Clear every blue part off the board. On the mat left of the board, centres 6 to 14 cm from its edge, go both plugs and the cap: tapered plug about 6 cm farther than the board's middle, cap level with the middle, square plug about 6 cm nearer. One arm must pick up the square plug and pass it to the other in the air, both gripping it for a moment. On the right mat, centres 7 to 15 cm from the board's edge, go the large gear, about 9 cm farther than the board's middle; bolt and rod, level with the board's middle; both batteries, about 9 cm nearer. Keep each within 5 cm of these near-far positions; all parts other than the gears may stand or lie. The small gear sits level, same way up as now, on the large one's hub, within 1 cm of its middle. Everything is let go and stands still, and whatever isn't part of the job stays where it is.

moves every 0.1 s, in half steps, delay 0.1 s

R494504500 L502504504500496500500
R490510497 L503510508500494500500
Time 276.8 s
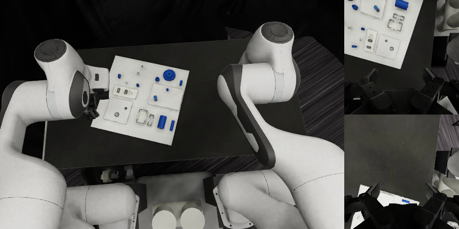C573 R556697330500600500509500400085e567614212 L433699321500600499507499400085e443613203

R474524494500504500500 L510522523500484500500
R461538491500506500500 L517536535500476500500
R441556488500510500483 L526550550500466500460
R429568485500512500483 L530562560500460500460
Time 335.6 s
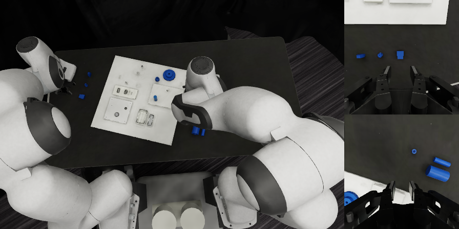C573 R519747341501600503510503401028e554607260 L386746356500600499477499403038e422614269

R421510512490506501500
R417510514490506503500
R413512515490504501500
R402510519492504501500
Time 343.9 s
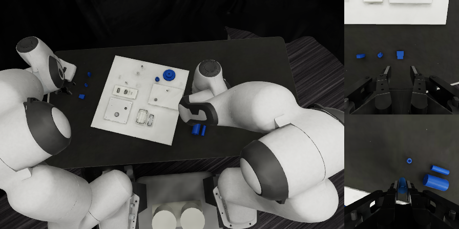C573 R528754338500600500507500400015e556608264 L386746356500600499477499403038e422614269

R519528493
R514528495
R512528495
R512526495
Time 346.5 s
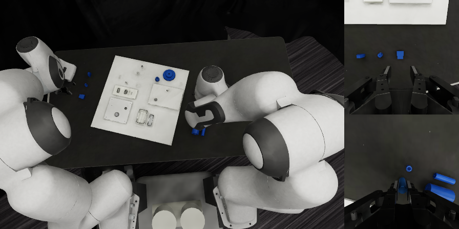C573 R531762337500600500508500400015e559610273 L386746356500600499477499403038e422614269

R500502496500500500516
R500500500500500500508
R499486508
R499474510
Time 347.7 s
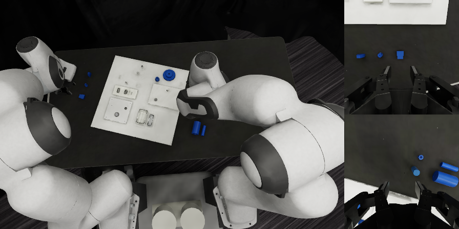C573 R524750347501600502507502400051e557609268 L386746356500600499477499403038e422614269

R434512577494498502500
R441514568494500502500
R440516572494500502500
R442516578494500502500
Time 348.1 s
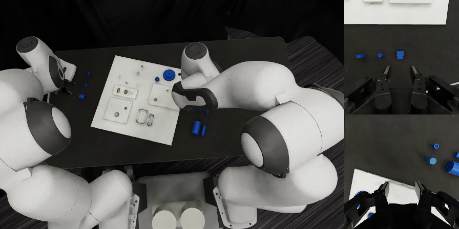C573 R516750356500600502508502400051e558612278 L386746356500600499477499403038e422614269

R437516586
R448514574
R446516576
R446518578
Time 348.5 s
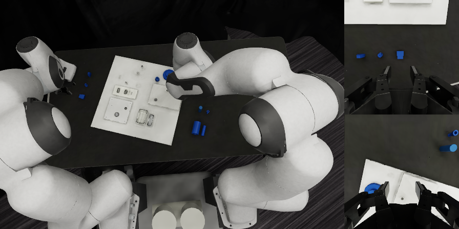C573 R508751365499600501508501400051e558616287 L386746356500600499477499403038e422614269

R442518582
R448516572
R455522567
R464524557
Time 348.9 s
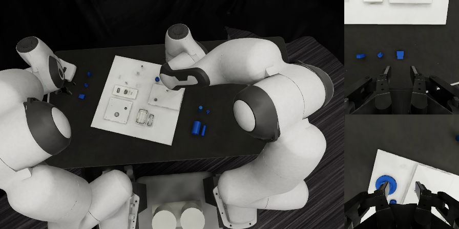C573 R501752374499600500508500400051e557621295 L386746356500600499477499403038e422614269

R470526552
R475524544
R479520541
R481516535
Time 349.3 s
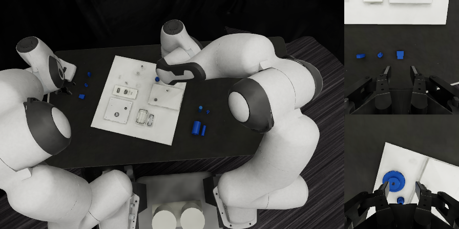C573 R497755378499600500508500400051e555625300 L386746356500600499477499403038e422614269

R486512529
R490512525
R492516521
R493520519
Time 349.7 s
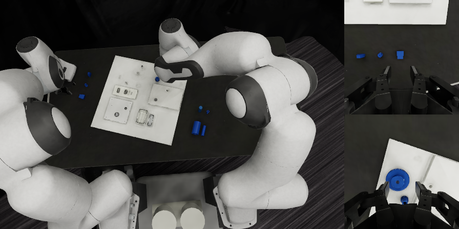C573 R496757380498600499508500400051e555627303 L386746356500600499477499403038e422614269

R493520519
R493514517
R495510518
R495504518
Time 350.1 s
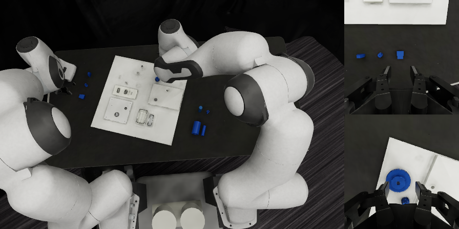C573 R495759381499600499508499400051e554629304 L386746356500600499477499403038e422614269

R497502516
R497502516
R497504516
R497504512
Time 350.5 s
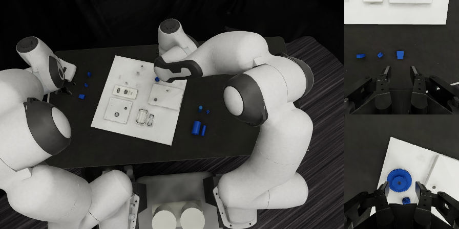C573 R495759382499600499508499400051e554629305 L386746356500600499477499403038e422614269

R497504508
R500502504
hold
hold
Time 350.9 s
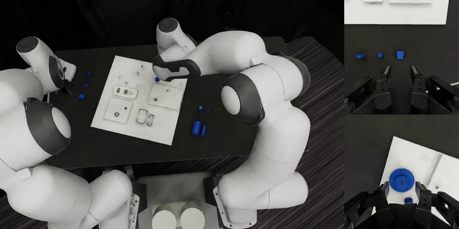C573 R495759383500600499508499400051e553630305 L386746356500600499477499403038e422614269

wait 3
R500506498
R500512498
R500524498
R498536498
R498536500
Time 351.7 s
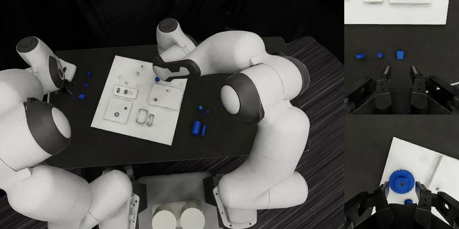C573 R495761382501600498508498400051e553631306 L386746356500600499477499403038e422614269

R494530504
R491520507
R491510509
R491504509504502504500
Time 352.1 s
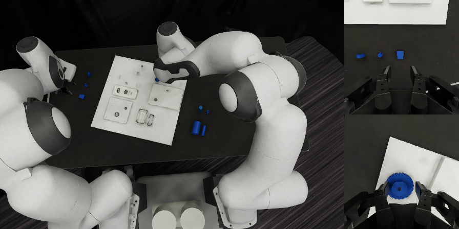C573 R496765382502600497508497400051e552633308 L386746356500600499477499403038e422614269

R491502509506502504500
R491502507504502504500
R494504504
R496504502502500502460
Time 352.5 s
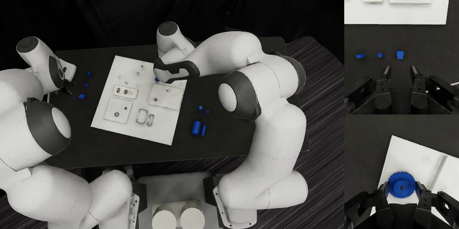C573 R495765383501600499508499400051e552633308 L386746356500600499477499403038e422614269

R498502500502500500460
R500502500500500500460
R502500498500500500462
R502500498500500500469
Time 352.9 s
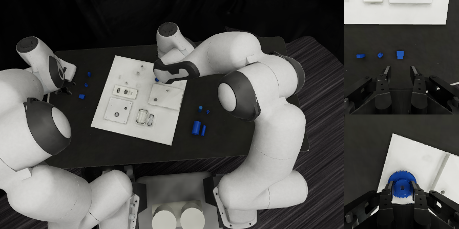C573 R494765383500600499508499400031e552633308 L386746356500600499477499403038e422614269

R502500498500500500469
R502490498500500500469
R502480498
R513458491
R523436486
R548434470
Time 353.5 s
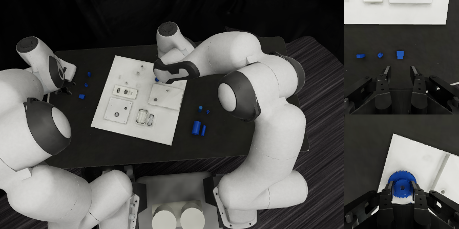C573 R495764384500600500507500400031e553632307 L386746356500600499477499403038e422614269

R574442449
R577456442
R583468434
R583476430
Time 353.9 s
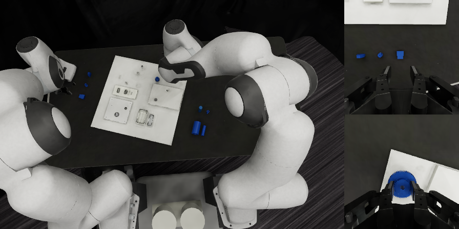C573 R504758381501600500506500400031e556626301 L386746356500600499477499403038e422614269

R586482426498496502490
R567482439
R569482439
R571480437
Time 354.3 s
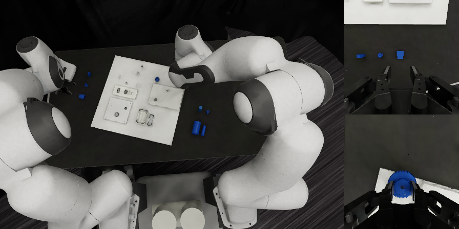C573 R515758374502600500506500400031e559621296 L386746356500600499477499403038e422614269

R581482432498496504490
R566482443
R571486441
R571488441
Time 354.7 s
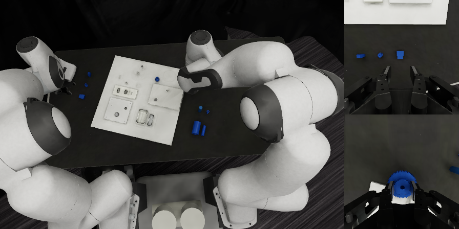C573 R525758368501600499506499400031e562618291 L386746356500600499477499403038e422614269

R567490441
R562502445
R552508452
R543514457
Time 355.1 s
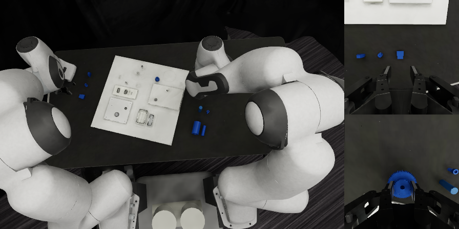C573 R533759363500600499506499400031e563615287 L386746356500600499477499403038e422614269

R533510466
R524512476
R517514481
R513516485
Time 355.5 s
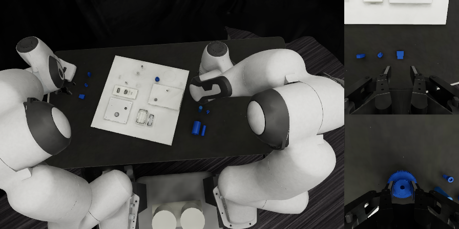C573 R536762360500600499505499400031e564615287 L386746356500600499477499403038e422614269

R511520487
R509522489
R507524490
R505526492
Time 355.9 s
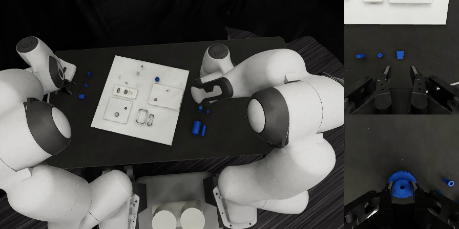C573 R537764359500600500507500400031e564616288 L386746356500600499477499403038e422614269

R503520492
R503514492
R502508494
R502504496
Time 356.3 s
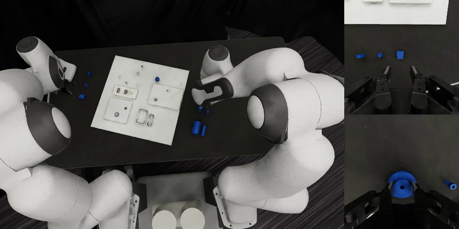C573 R537766359500600499508499400031e565617289 L386746356500600499477499403038e422614269

R502504496
R502504496
R502504496
R500502496
R500502496
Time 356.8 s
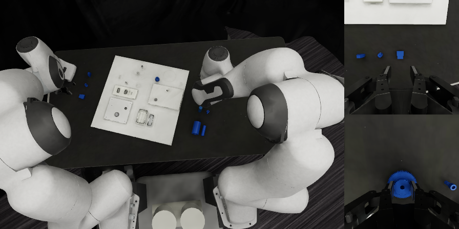C573 R537766359500600499507499400031e565617290 L386746356500600499477499403038e422614269

hold
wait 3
R500500498500500500519
R500500500500500500519
R500498500500500498519
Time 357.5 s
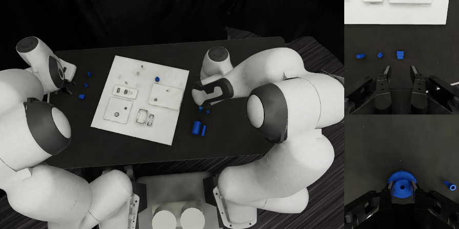C573 R537767358500600499507499400037e565617290 L386746356500600499477499403038e422614269

R500498500500500498513
R500488500
R502476500
R490450505
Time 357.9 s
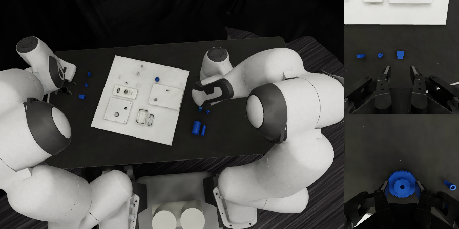C573 R537767358500600499508499400050e564617289 L386746356500600499477499403038e422614269

R477426508
R449428514498504500479
R428438519498506500479
R416454522496510500482
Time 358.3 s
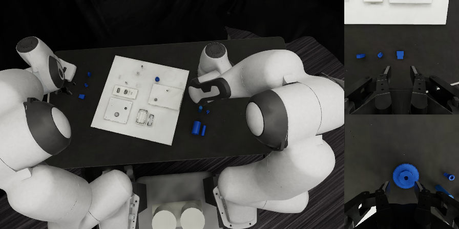C573 R532759361500600502506502400038e562615286 L386746356500600499477499403038e422614269

R433472513494510500492
R429484515494512500500
R424494520494512502500
R412500525492514501500
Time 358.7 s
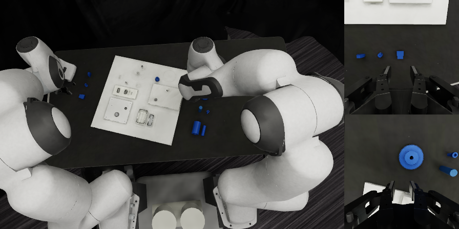C573 R521755364500600503501503400029e559615286 L386746356500600499477499403038e422614269

R428504523492510499500
R424506526492510499500
R423506532494510498500
R415504536494512498500
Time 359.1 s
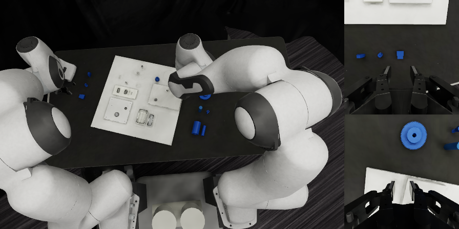C573 R509755367499600502495502400029e556617290 L386746356500600499477499403038e422614269

R431504531494510498500
R427504533494510498500
R427504535494512498500
R423504536494512498500
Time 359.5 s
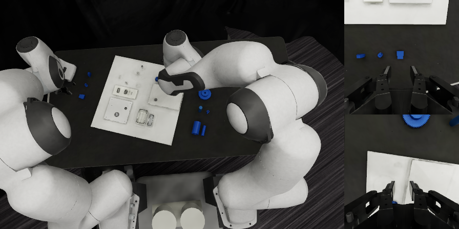C573 R498755370499600502490501401029e553621294 L386746356500600499477499403038e422614269

R433502533494510498500
R440504530494508498500
R450506526496508498500
R458506525496506498500
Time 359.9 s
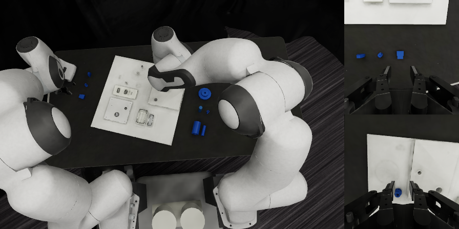C573 R488756373499600501485501401029e549625298 L386746356500600499477499403038e422614269

R464506521496506496500
R471504518496504496500
R475500516496504496500
R481498513496502498500
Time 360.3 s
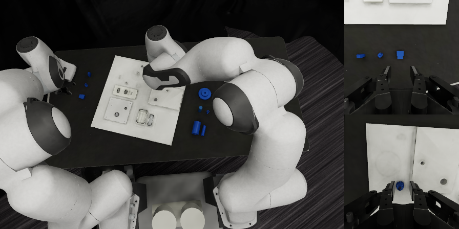C573 R483757375499600501482501402029e547627300 L386746356500600499477499403038e422614269

R485500513
R485504513
R485506513
R485506511494500496500
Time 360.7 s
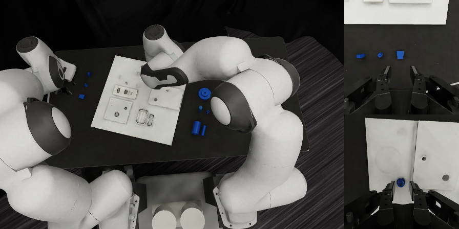C573 R481758376499600501482501402029e546628302 L386746356500600499477499403038e422614269

R489502509496500496500
R491498507
R495496508
R498494506
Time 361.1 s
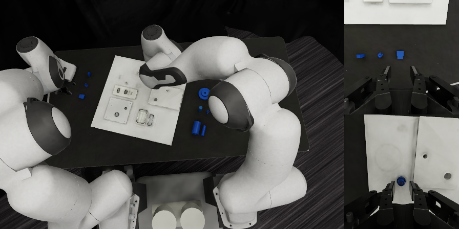C573 R480759376499600501482501402029e545630303 L386746356500600499477499403038e422614269

R498494506
R498496506
R496498504
hold
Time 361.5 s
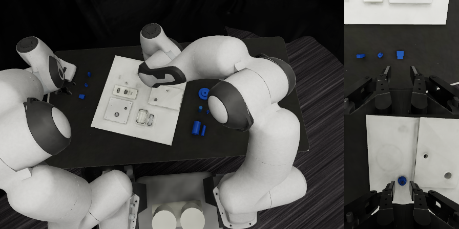C573 R480758377500600500482500402029e545630303 L386746356500600499477499403038e422614269

hold
hold
hold
hold
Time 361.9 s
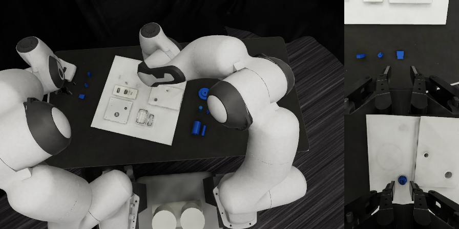C573 R480759377501600500482500402029e544631303 L386746356500600499477499403038e422614269

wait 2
R500506498
R500514498
R500526498
R498538500
R498538502
R496534506
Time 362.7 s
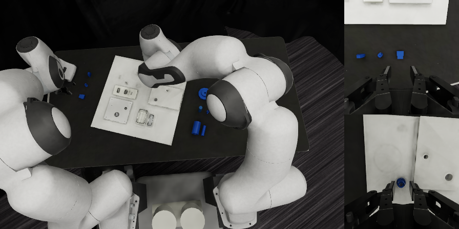C573 R481762376502600498482499402029e544632304 L386746356500600499477499403038e422614269

R495522508
R493512510
R493506510
R495502510
